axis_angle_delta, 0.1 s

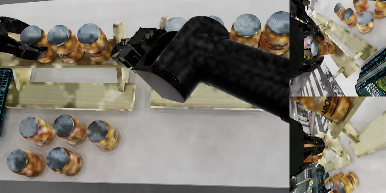R 554 22 153, 43 58 -69, -80 60 0, 0. L 575 229 190, 31 -39 -87, 78 63 0, 73. Camera 158 -192 853, 35 19 -92, 4 -98 -19

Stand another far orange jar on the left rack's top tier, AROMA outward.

right position: -0.7 -0.3 -1.1; rotation: -0.72 0.69 0.12 1.7
left position: 0.0 0.0 0.1; rotation: -0.82 -0.33 0.47 0.2; gripper: 8.0
